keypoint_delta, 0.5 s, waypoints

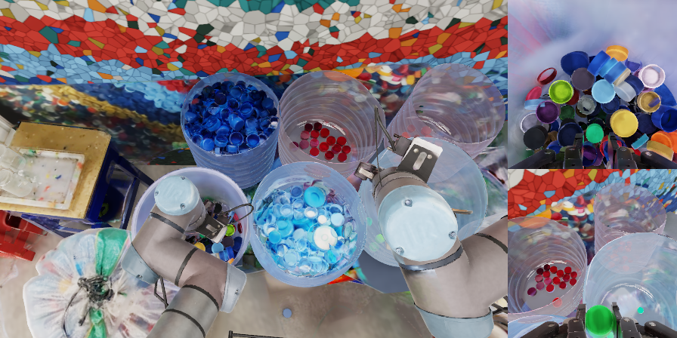R 266 610 235, 28 82 50, 88 0 -48, 29. L -145 886 187, -1 100 0, -53 -1 -85, 29. Camera 1005, 0 92 38, 100 0 0

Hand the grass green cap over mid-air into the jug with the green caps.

R603524514526500487475500515 L500499500498500496502501504
